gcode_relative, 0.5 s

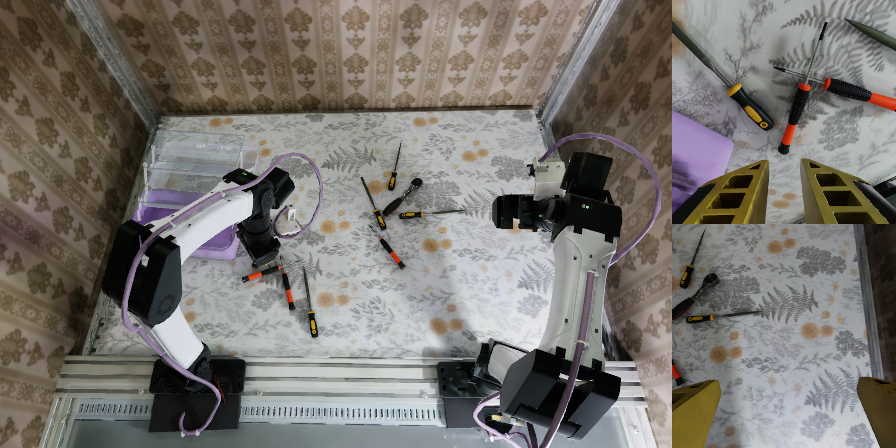R 281 -370 226, 57 -1 -82, 0 -100 1, 93. L 254 184 85, -6 14 -99, -82 -57 -3, 19. Camera -150 -38 954, 48 5 -87, 2 -100 -5

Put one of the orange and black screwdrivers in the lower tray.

T1 G91 G1 X0.0 Y0.0 Z0.0 A0.0 B0.0 C0.0 S93.0
T2 G91 G1 X-1.8 Y-9.3 Z-10.5 A0.2 B1.4 C-6.6 S18.4
